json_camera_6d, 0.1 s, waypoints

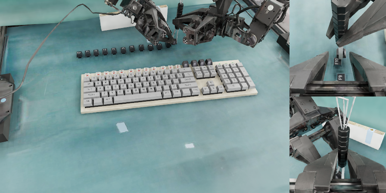R 92 -218 720, -80 -37 47, 60 -58 56, 11. L 73 -179 759, 73 35 58, 18 73 -66, 31. Camera 487, 1 -67 -74
{"right": {"position": [0.092, -0.218, 0.720], "rotation": [-0.063, -0.728, -0.682, 0.596, -0.576, 0.559], "gripper": 0.011}, "left": {"position": [0.073, -0.179, 0.759], "rotation": [0.656, -0.586, -0.475, 0.176, 0.731, -0.659], "gripper": 0.031}}

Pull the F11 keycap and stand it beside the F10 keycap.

{"right": {"position": [0.096, -0.217, 0.725], "rotation": [-0.089, -0.725, -0.684, 0.596, -0.588, 0.546], "gripper": 0.000}, "left": {"position": [0.085, -0.166, 0.772], "rotation": [0.655, -0.588, -0.474, 0.177, 0.730, -0.661], "gripper": 0.032}}
